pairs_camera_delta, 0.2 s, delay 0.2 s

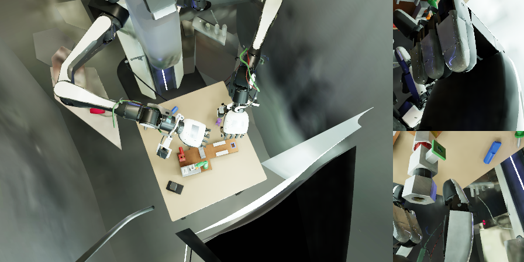R -13 2 1366, 27 -41 87, -91 -40 9, 52, tips 42 112 68, 46 35 75, 22 75 5, 35 74 -9, 46 75 -28. L 100 -36 1391, -78 8 62, 8 100 -2, 34, tips 38 -104 73, 39 -44 75, 22 -73 14, 36 -74 -2, 51 -73 -16. Camera 1452, 0 -28 -96

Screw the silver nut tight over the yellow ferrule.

R: position x=+4 y=+0 z=-4 rotation rx=-3.9 ry=-5.8 rz=-14.9 grip=+6 thumb thumb_x=+0 thumb_y=-1 thumb_z=+0 index index_x=+0 index_y=+1 index_z=+0 | L: position x=+0 y=+0 z=+0 rotation rx=+0.0 ry=-0.1 rz=+0.0 grip=+6 thumb thumb_x=+0 thumb_y=+0 thumb_z=+0 index index_x=+0 index_y=-1 index_z=+0
